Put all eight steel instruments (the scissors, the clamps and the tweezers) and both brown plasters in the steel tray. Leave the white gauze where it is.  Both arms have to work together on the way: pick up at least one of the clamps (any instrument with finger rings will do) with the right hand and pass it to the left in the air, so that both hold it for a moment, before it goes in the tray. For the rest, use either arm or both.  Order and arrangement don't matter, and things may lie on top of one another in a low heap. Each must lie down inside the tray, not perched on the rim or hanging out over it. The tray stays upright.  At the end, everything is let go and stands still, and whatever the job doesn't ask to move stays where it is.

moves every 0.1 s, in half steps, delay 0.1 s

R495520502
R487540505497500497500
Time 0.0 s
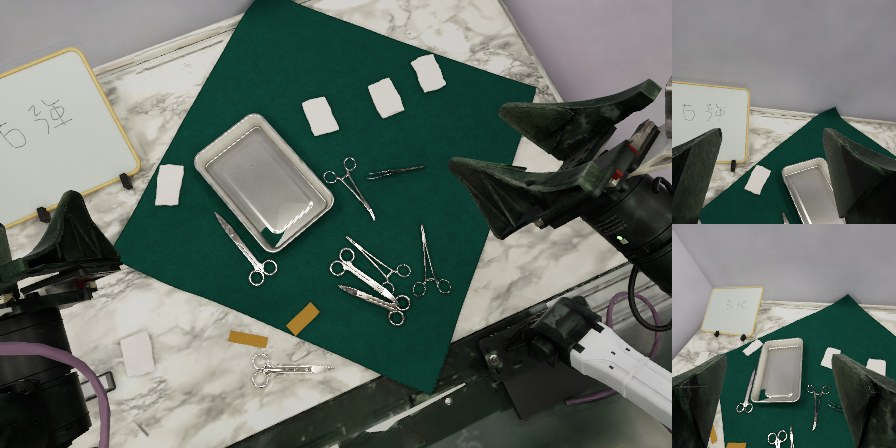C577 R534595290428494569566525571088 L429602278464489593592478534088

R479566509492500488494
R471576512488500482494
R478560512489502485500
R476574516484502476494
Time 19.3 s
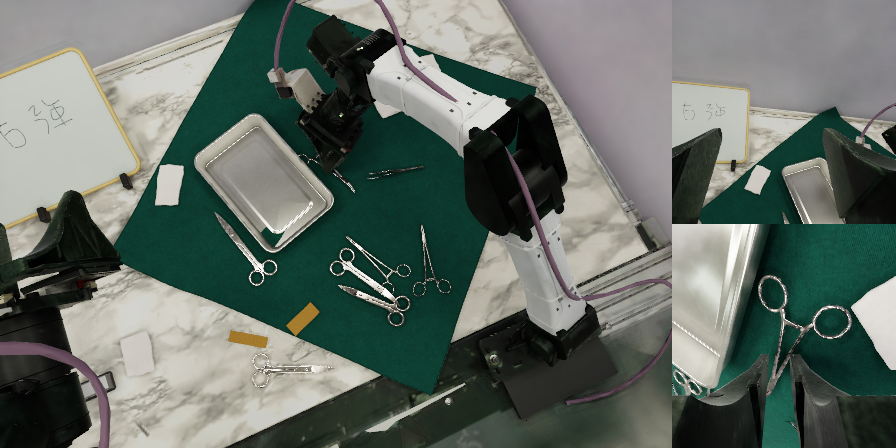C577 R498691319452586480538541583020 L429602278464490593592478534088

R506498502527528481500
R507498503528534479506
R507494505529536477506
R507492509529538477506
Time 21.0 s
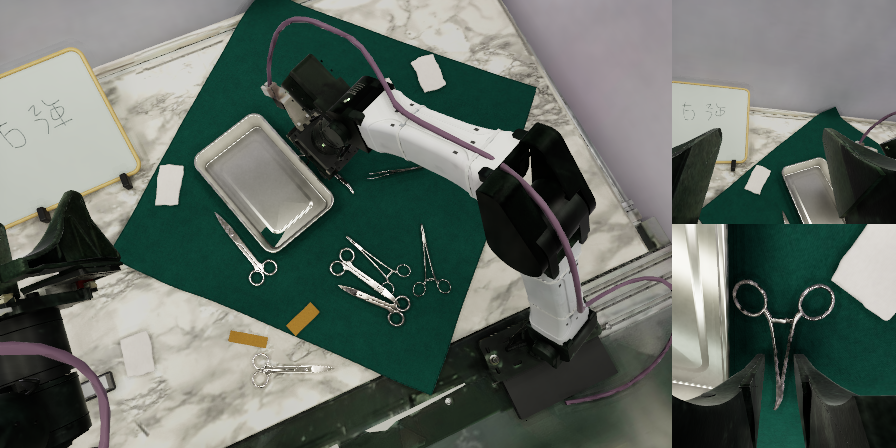C577 R498692318469594515564509577026 L429602278464490593592478534088

R503508503
R501506503
R501506503
R500506500
R500506500
R500506500
R502508501506504490496
R505508504515508480500
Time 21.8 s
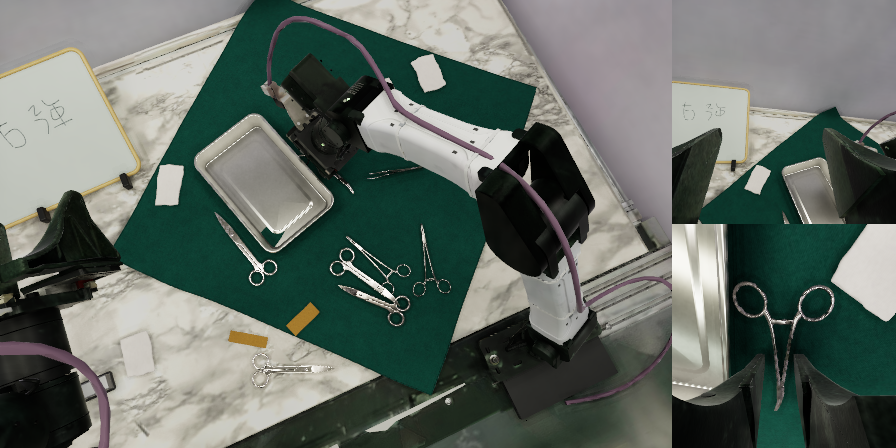C577 R497692318469594516564509576026 L429602278464490593592478534088

R506508502514508482500
R506510500511504485500
R508508497504502491477
R508508497500502494477
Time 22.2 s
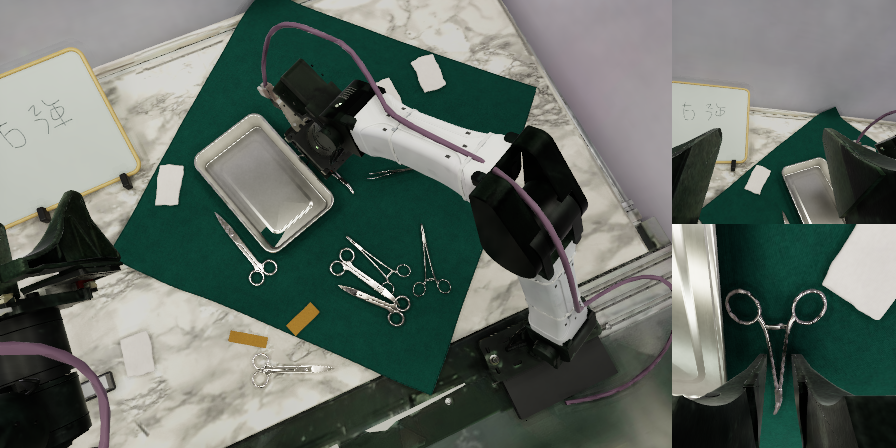C577 R498692320476594523567499574014 L429602278464490593592478534088

R507508494500500496486
R503508493497500497488
R503508493497500497488
R503508493497500497488
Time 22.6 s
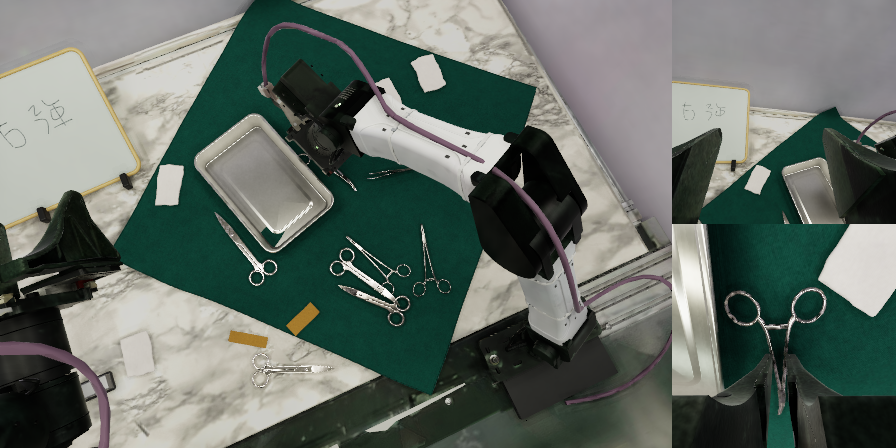C577 R498692320476594523568499574013 L429602278464490593592478534088

R509500495
R512494496
R520490500
R529486503
R533478503
R534472501
R534454501
R532438502
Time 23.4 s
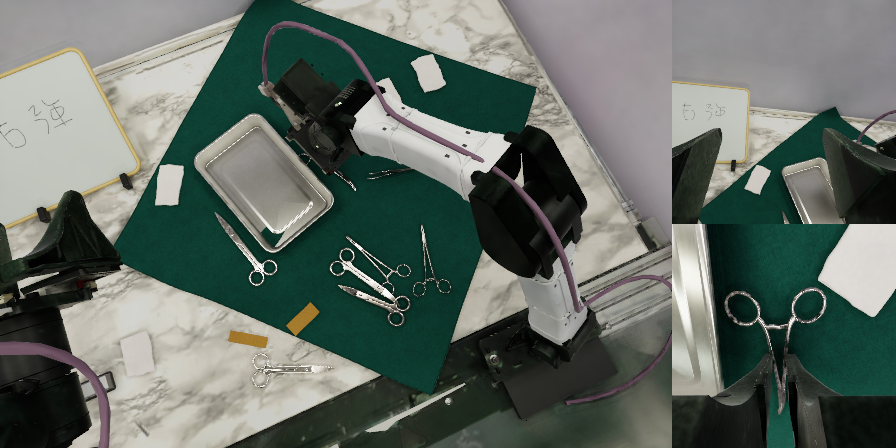C577 R498692320476595522568500574013 L429602278464490593592478534088

R523406501
R510376502
R472366504510490508490
R447376502512484512490
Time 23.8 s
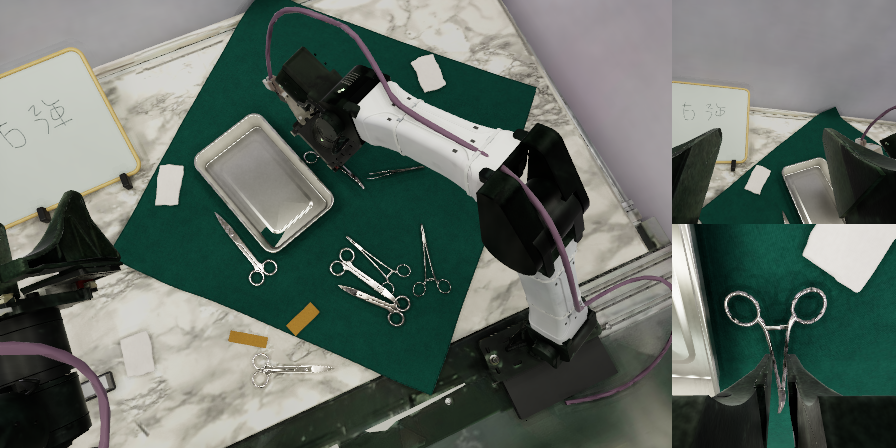C577 R500684321479596520568500573013 L429602278464490593592478534088

R440398494511480509490
R424428484510476508490
R418458479507474505490
R422478478505476504490
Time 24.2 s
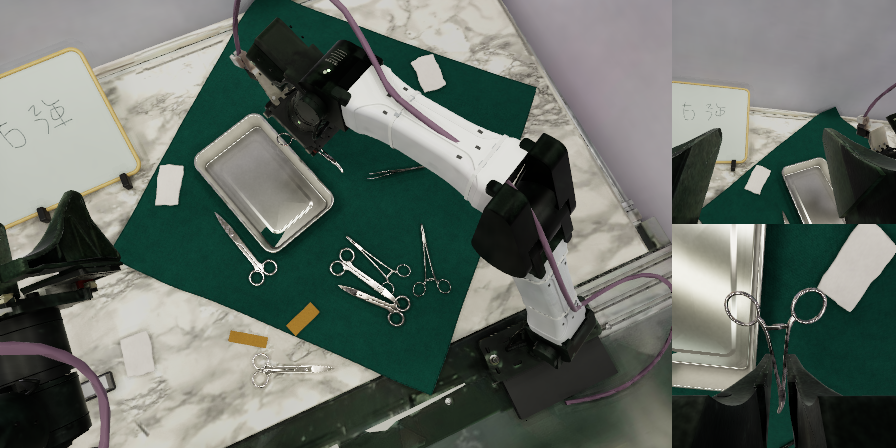C577 R488674321472593523562499578013 L429602278464490593592478534088

R423496483505476504490
R424502486506476507490
R428504490508478508490
R451512493508484508490
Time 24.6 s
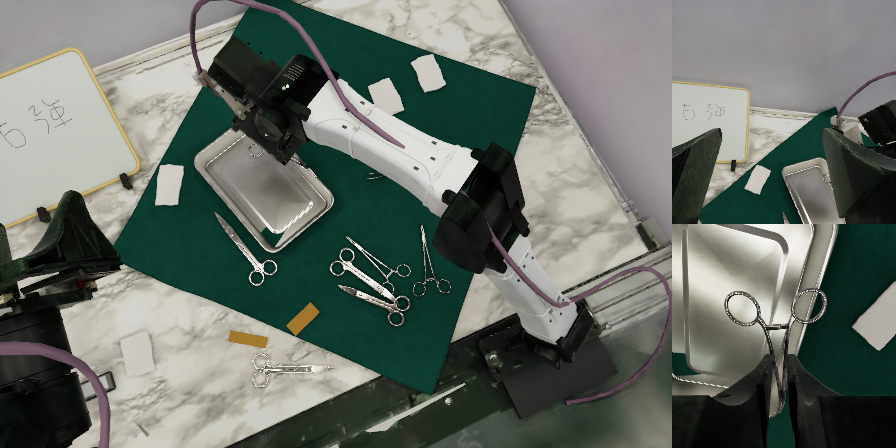C577 R476679319470593522555498583013 L429602278464490593592478534088

R472512495506488507490
R485506500507492509490
R486502507507494509490
R484488508508494512490
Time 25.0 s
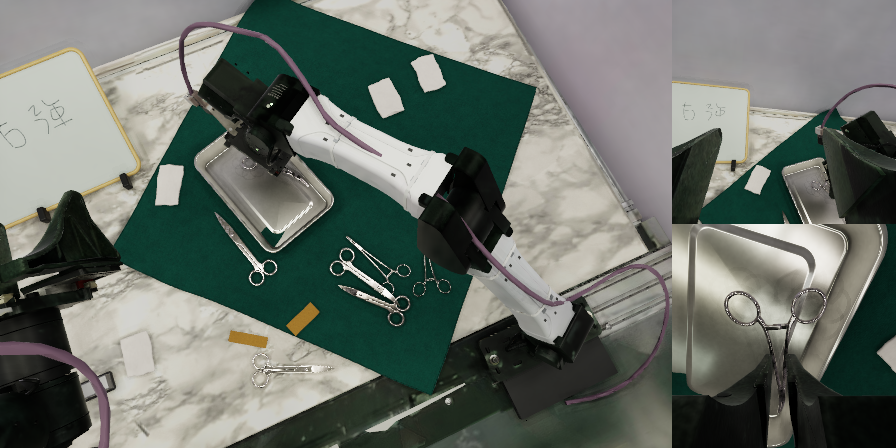C577 R475688317472594519553498585013 L429602278464490593592478534088

R480474511509494515490
R481476509510494513490
R486480507508494512490
R486476507508494512490
